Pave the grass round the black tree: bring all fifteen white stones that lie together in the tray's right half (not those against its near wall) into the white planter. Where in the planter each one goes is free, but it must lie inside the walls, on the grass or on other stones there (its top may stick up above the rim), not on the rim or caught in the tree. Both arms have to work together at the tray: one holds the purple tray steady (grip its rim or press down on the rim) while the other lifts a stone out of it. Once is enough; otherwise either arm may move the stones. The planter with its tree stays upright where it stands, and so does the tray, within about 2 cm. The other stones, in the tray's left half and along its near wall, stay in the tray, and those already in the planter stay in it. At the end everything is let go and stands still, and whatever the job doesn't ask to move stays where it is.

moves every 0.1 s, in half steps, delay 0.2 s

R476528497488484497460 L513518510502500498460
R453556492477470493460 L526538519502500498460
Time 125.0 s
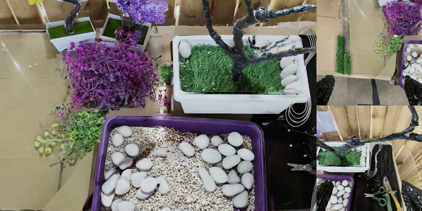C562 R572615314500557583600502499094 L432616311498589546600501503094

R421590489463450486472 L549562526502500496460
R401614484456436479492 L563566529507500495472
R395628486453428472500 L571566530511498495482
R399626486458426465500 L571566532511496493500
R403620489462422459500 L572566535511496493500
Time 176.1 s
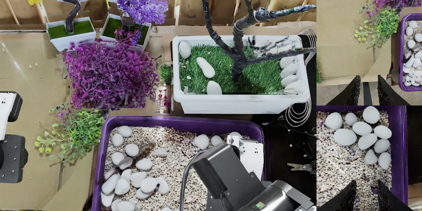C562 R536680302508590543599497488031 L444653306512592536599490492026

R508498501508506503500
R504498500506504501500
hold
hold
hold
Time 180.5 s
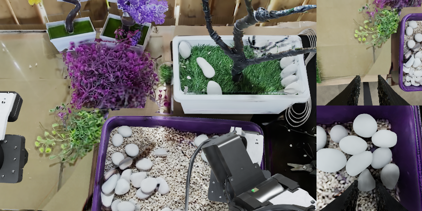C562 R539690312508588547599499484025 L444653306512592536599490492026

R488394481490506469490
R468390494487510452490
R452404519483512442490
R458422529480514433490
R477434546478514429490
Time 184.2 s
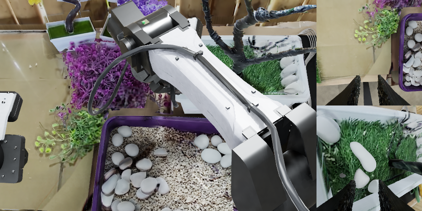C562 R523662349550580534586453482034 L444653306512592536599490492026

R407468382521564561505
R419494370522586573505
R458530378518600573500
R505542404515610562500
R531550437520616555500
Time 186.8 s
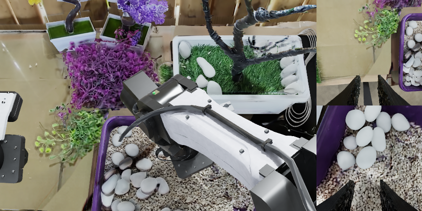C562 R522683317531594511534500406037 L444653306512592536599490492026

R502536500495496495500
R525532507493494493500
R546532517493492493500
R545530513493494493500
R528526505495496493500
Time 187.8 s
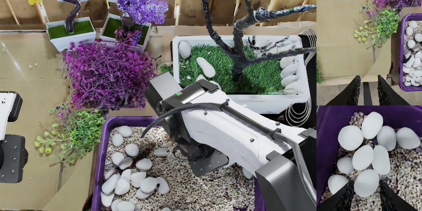C562 R529689320530595511531501405037 L444653306512592536599490492026

R498514498496492496500
R498514498496494496500
R498514498496496496500
R500510498
R498504498
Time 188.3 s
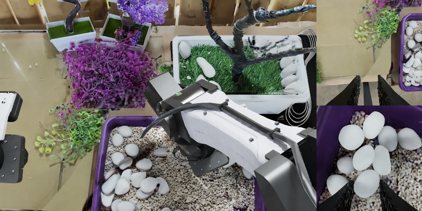C562 R529689320531595511533500406037 L444653306512592536599490492026

hold
hold
hold
hold
hold
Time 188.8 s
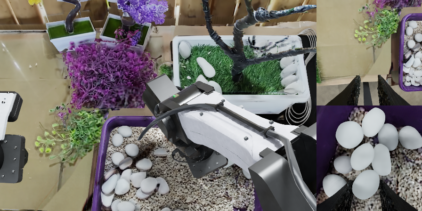C562 R528690320531594510534499406037 L444653306512592536599490492026

R502500502500500498485
R502500502500500498485
R504484498498500498467
R505468493498500498468
R499434488495494495468
R496400483491486491490
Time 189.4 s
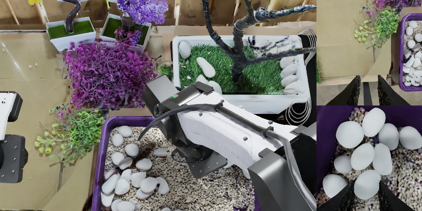C562 R528690320532594510535498406032 L444653306512592536599490492026

R468374494488454484490
R450360500485426476490
R440366513483408470490
R445384522482402464490
R467410538479400455490
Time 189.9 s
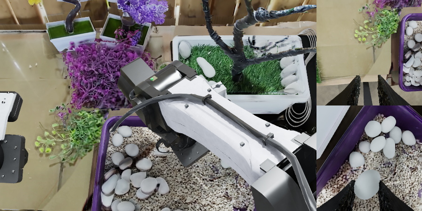C562 R519674323533593516555495417032 L444653306512592536599490492026

R482422550478400449490
R517430582482402450490
R542436610488404450490
R567470602492432463490
R579498598497460475490
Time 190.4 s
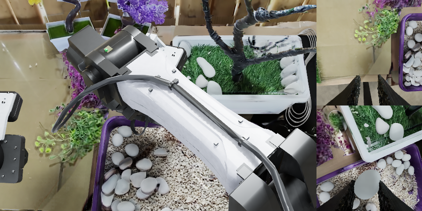C562 R507659335536588532591476465032 L444653306512592536599490492026

R565516568499484488490
R546528538499494492490
R524520519
R513510514
R508500515506500501490
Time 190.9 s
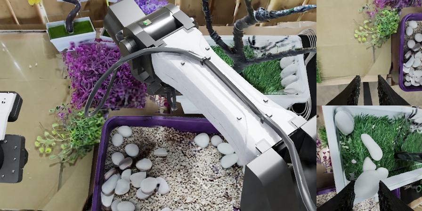C562 R519660346540585534592462486032 L444653306512592536599490492026

R506498515506502501490
R507496513506502501490
R507496513506502501490
R507496511
R507496509
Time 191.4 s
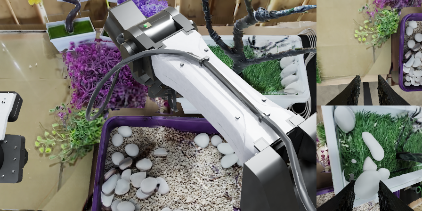C562 R519661346540585534591462487032 L444653306512592536599490492026

R507496505
R506496503
R504496500
R502496500
R502496500
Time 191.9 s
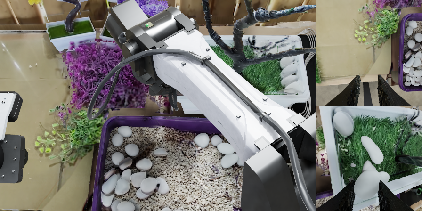C562 R520661348541584535591462486032 L444653306512592536599490492026

R500496500
R500496498
R500496498
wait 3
R500496500
R498496500
R498496500
R498496500
R498496500
R498496500
R498496500502500500514
R498494500502500500509
R487478486500500500507
R479464475
R447460450520494516500
R418462424541488531500
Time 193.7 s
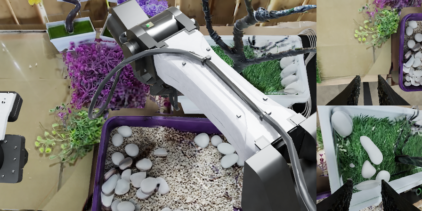C562 R520661347541584535591461486041 L444653306512592536599490492026

R434490408559482549494
R455510422575480565494
R499542458577484565500
R515550490577484563500
R511562509553488542500
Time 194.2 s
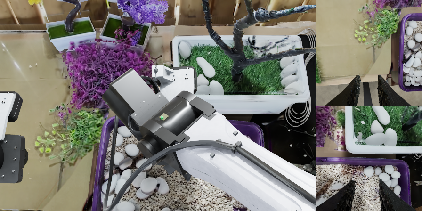C562 R517663325523580556597478492035 L444653306512592536599490492026

R510572515531492524500
R491536527522494519500
R477510527514494516500
R471496525511492513500
R476498517507494511500
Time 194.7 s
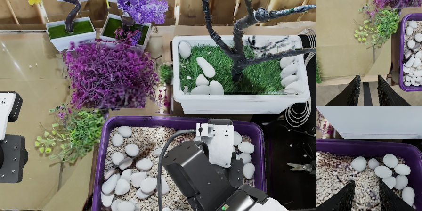C562 R527679320511568572599494492035 L444653306512592536599490492026

R481504512501494508500
R483508508499494506500
R487510505498494504500
R490508501
R494504501
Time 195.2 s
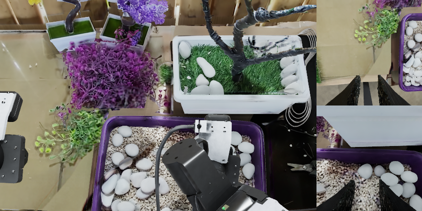C562 R524677322506566575600498493035 L444653306512592536599490492026

hold
hold
hold
hold
hold
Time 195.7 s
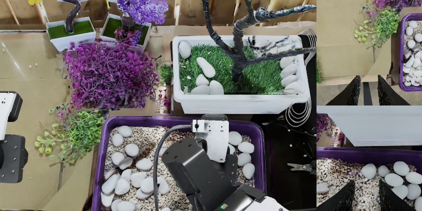C562 R523678323504566575600499495035 L444653306512592536599490492026

R497524512504502502500
R489546527509502507500
R493556523505500505500
R498546516504500502500
R494514513505500505500
R495502509504500502500
R495498528502498502500
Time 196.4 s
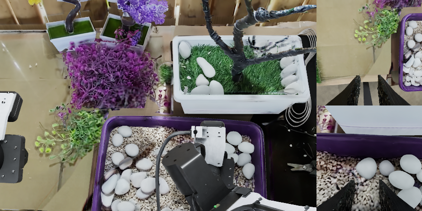C562 R524689324506567574600498494035 L444653306512592536599490492026

R496500548500496500500
R497500546
R495504528498498500500
R491504507
R490504503
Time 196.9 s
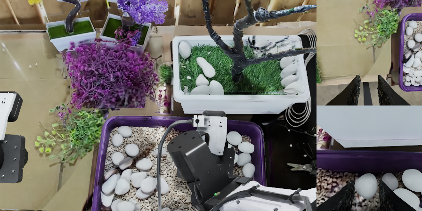C562 R525689330506565575600499493035 L444653306512592536599490492026

R492504501
R492504501
R492504501
R492504501
R492504501
R496504498
R498504496
R498504496
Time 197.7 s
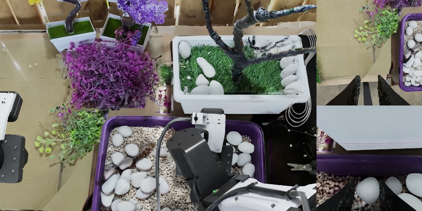C562 R524689332505565576600500494035 L444653306512592536599490492026

R500504496
R500504496
R502504496
R500504496
R502504496
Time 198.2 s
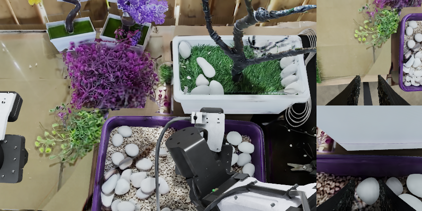C562 R524689332505566575600500494035 L444653306512592536599490492026

R502504496
R502504496
R502504496
R500502496
R502502496
hold
R500500498500500500484
R500498498500500500484
R505488491498500498470
R508478485496502496471
R511452471493500491471
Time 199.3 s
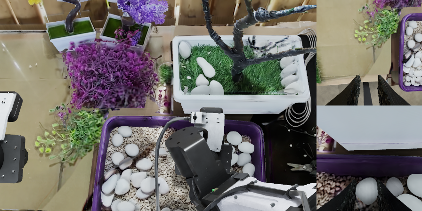C562 R524689332505566575600500494030 L444653306512592536599490492026

R510424463493498489490
R499380470492484481490
R485344486495472475490
R472324531500456464490
R465330558503442454490
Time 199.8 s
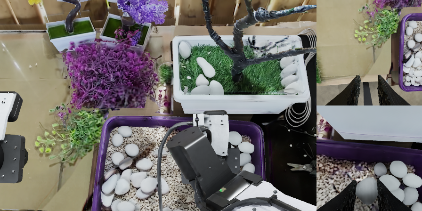C562 R526680325508573568600491499030 L444653306512592536599490492026

R461368608514436447490
R461400648526436449490
R473464646527454461490
R475492632529466477490
R479492594527480493490
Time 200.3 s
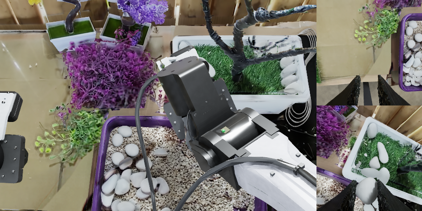C562 R519656341502570571589466531030 L444653306512592536599490492026

R482488568524492501490
R487482545520498504490
R490478535517500506490
R493478529515502508490
R493478527513502508490
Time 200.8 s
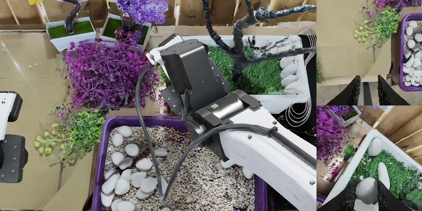C562 R517661352500567574581457540030 L444653306512592536599490492026

R493478525513502508490
R493478525513502508490
R495478526513502508490
R495478522513502506490
R494478515511502505490
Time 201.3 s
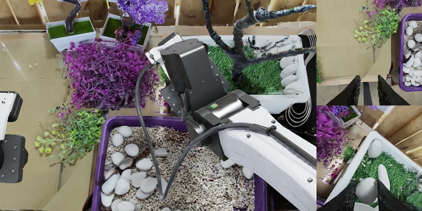C562 R517661353499566575581457539030 L444653306512592536599490492026

R495478511509502505490
R497480508508502503490
R497484506
R500488504
R500490502
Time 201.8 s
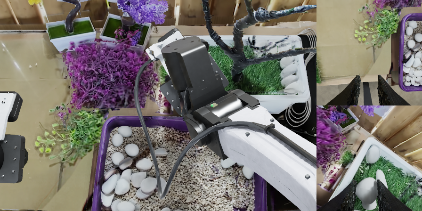C562 R516660355498564577582457538030 L444653306512592536599490492026

R500490502
R502492500
R502494500
R502496498
R502496498
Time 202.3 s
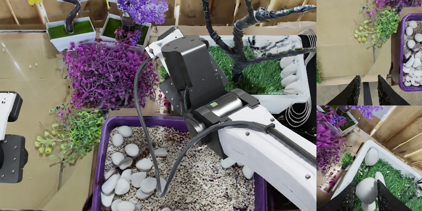C562 R516659356498563578582457537030 L444653306512592536599490492026

R502496498
hold
hold
hold
R500498498500500502514
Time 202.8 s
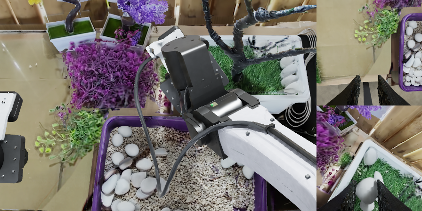C562 R517659356499563578582456536030 L444653306512592536599490492026

R500498496500498502509
R509484475494506499507
R517472454488514497500
R546464399474552497500
R566464351462586498500
R561494340455604509488
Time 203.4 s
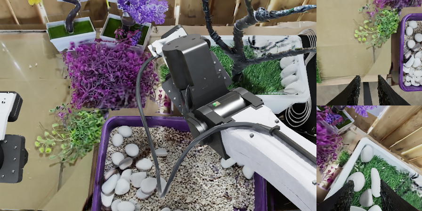C562 R518656353503564577584457533038 L444653306512592536599490492026

R564530344452614517488
R567568359453618523494
R559596370453618527500
R548608381458616531500
R533606389465614540500
